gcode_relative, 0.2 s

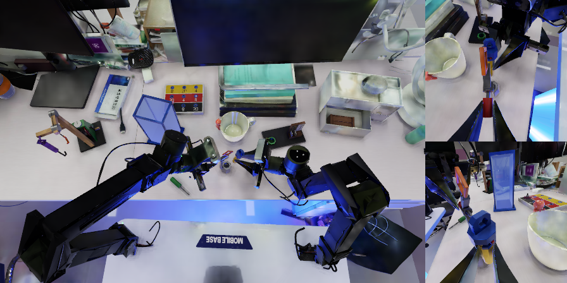R 277 -38 79, 21 97 -11, 97 -22 -8, 17. L 248 45 117, 27 -70 -66, -93 -36 0, 12. Camera 7 5 866, 38 5 -92, 5 -100 -4

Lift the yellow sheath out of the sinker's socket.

T1 G91 G1 X2.5 Y-3.9 Z2.5 A-0.8 B-0.8 C-0.4 S0.0
T2 G91 G1 X-1.0 Y0.7 Z-1.1 A0.2 B0.0 C-0.1 S0.0
